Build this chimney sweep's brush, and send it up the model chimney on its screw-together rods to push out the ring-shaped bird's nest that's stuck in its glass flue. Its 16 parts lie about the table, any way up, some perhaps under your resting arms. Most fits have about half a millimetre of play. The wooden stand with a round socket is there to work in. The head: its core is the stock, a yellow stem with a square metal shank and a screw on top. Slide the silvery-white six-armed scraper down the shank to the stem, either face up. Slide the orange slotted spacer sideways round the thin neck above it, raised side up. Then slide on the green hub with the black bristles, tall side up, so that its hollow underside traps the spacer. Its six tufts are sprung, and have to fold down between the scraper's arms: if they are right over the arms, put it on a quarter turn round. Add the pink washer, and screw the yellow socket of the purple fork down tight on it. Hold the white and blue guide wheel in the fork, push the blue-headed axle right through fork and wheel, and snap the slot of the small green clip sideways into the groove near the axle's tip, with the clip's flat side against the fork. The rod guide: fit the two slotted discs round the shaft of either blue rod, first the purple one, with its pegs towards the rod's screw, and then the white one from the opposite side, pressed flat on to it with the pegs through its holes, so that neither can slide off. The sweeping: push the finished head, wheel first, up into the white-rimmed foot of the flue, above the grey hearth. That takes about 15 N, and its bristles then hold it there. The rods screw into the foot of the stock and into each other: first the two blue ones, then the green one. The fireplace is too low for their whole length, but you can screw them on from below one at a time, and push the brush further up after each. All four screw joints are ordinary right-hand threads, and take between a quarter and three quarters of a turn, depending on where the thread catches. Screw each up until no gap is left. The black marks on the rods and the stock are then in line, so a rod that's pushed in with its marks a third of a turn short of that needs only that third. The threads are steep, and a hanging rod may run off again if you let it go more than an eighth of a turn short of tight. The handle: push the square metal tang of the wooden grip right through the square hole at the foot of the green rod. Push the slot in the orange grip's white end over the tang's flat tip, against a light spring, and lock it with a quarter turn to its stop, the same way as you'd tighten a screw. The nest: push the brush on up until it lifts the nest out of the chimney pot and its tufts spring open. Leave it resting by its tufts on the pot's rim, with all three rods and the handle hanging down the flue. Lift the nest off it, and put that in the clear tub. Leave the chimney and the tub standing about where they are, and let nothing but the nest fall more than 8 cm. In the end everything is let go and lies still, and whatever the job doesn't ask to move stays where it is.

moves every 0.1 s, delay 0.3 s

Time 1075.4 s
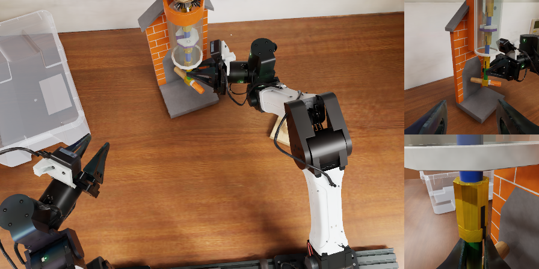C569 R491687366400502501501500600013 L449657307544503590590500456040

R498506498
R498505499
R498504499
R498504499
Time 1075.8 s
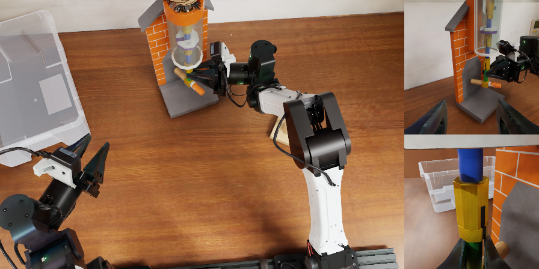C569 R491689366400502501501500600013 L449657307544503590590500456040

R498504499
R498503499
R498504499
R498503499
R498503499
R498502499
R498502499
R498503499
R498502499
R498502499
R496503499500500500490
R495503499
R495504499
R495503499
R495502499
R496501499
